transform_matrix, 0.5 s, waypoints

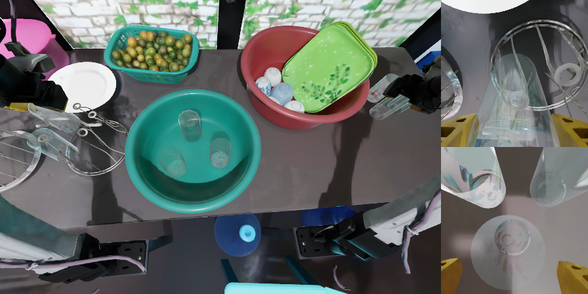R 403 -623 108, 36 -28 -89, -62 -78 0, 74. L 356 419 189, 2 5 -100, -2 -100 -5, 54. Camera 65 29 570, 39 -7 -92, -7 -100 4
right matrix: 0.697 -0.620 0.361 0.403 -0.551 -0.785 -0.284 -0.623 0.459 -0.001 -0.888 0.108; gripper: 0.074
left matrix: 1.000 -0.017 0.020 0.356 -0.019 -0.998 0.052 0.419 0.019 -0.052 -0.998 0.189; gripper: 0.054

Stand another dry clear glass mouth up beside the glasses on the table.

right matrix: 0.684 -0.594 0.423 0.398 -0.570 -0.797 -0.198 -0.610 0.455 -0.106 -0.884 0.187
left matrix: 0.984 0.003 0.177 0.353 -0.035 -0.978 0.208 0.404 0.173 -0.211 -0.962 0.254; gripper: 0.040
